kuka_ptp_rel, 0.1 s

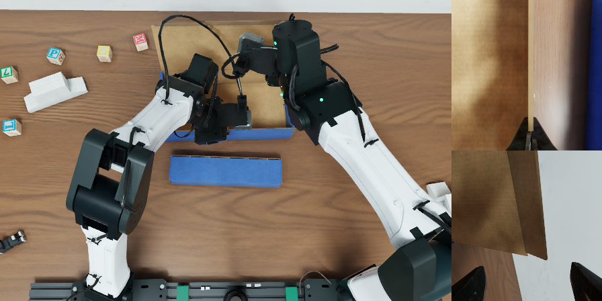R joints 26 96 83 -19 20 -71, 473 -85 286, 86 2 -50, 50 -7 86, 60. L joints -24 119 83 -42 25 64, 373 22 55, 1 -46 -89, -100 -3 0, 2. Camera 40 41 903, 32 -2 -95, 0 -100 2

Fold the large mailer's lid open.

R: PTP_REL {A1 -0.07, A2 0.17, A3 0.14, A4 0.14, A5 -0.53, A6 0.00}
L: PTP_REL {A1 -0.01, A2 0.42, A3 0.62, A4 -0.49, A5 -0.45, A6 0.08}
L: GRIP(0.0)
